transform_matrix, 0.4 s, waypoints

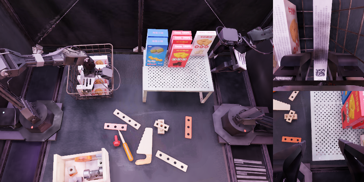R 142 -279 330, 1 60 -80, 100 1 2, 56. L 162 244 64, -11 1 -99, -99 -9 11, 20. Camera -293 8 957, 44 0 -90, 2 -100 1
right matrix: -0.018 1.000 0.013 0.142 0.803 0.007 0.596 -0.279 0.595 0.021 -0.803 0.330; gripper: 0.056
left matrix: 0.090 -0.990 -0.111 0.162 -0.996 -0.091 0.005 0.244 -0.015 0.110 -0.994 0.064; gripper: 0.020

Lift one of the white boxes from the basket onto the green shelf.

right matrix: -0.003 1.000 0.001 0.130 0.760 0.001 0.650 -0.290 0.650 0.003 -0.760 0.328; gripper: 0.057
left matrix: 0.090 -0.990 -0.111 0.161 -0.996 -0.091 0.006 0.244 -0.017 0.110 -0.994 0.065; gripper: 0.000
